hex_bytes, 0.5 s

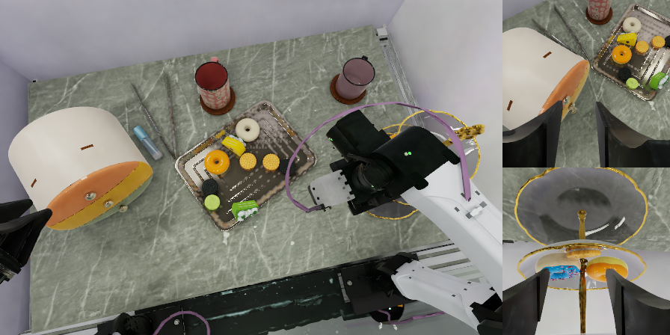R 266 583 135, 19 98 9, -37 -2 93, 59. L -306 386 42, 32 42 85, 93 0 -36, 34. Camera 761, 0 97 26, 100 0 0

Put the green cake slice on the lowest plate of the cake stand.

B968736B684C8907B251D80080080080080080099F
